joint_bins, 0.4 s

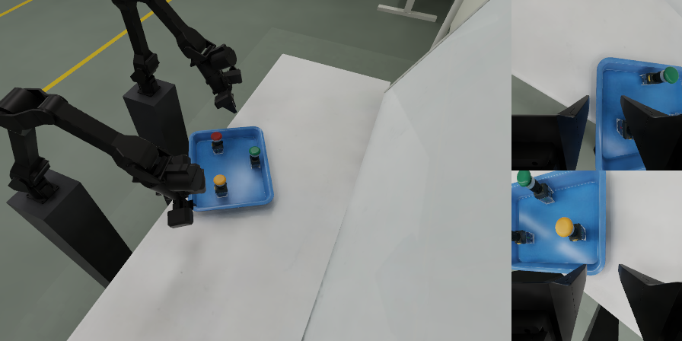R joints 12 117 81 -38 -20 -13, 409 -106 129, 16 39 -91, 50 -83 -26, 40. L joints 5 90 40 -11 1 -29, 342 283 122, 50 3 -87, 50 -83 26, 40. Camera 765 -477 874, -25 56 -79, 91 41 0

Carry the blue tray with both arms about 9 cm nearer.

126 123 133 117 127 125 118 129 117 131 114 128 129 118
